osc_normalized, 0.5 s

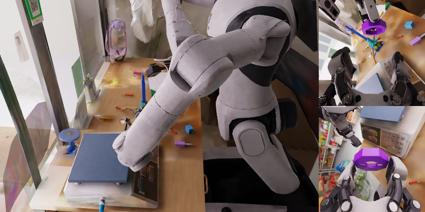R 287 144 214, 34 78 -53, 43 -63 -65, 68. L 324 232 223, -15 -96 -23, -67 27 -69, 80. Camera 245 1013 825, 6 -81 -58, -100 -7 0

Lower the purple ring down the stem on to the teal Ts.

[0.075, 0.028, -0.024, 0.134, -0.098, 0.012, 0.20, 0.000, 0.000, 0.000, 0.000, 0.000, 0.000, -0.34]
